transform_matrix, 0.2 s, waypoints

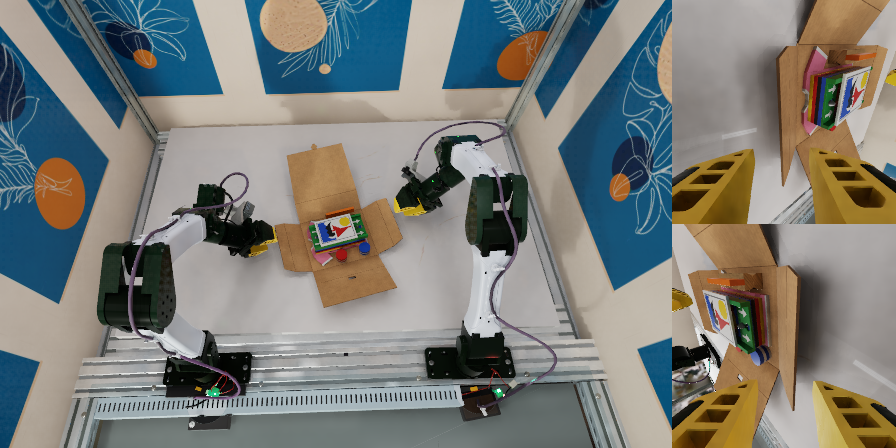R 381 -181 77, -18 69 -70, 16 -68 -71, 36. L 295 175 72, 16 -68 -71, 18 -69 70, 36. Camera -170 -9 956, 50 1 -86, -2 -100 -2
right matrix: 0.971 0.165 -0.175 0.381 0.241 -0.684 0.689 -0.181 -0.006 -0.711 -0.703 0.077; gripper: 0.036
left matrix: 0.970 0.182 0.159 0.295 0.241 -0.689 -0.684 0.175 -0.014 0.702 -0.712 0.072; gripper: 0.036

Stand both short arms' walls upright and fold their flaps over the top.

right matrix: 0.969 0.171 -0.176 0.381 0.245 -0.683 0.688 -0.181 -0.002 -0.710 -0.704 0.076
left matrix: 0.972 0.173 0.162 0.296 0.236 -0.682 -0.692 0.173 -0.009 0.710 -0.704 0.077
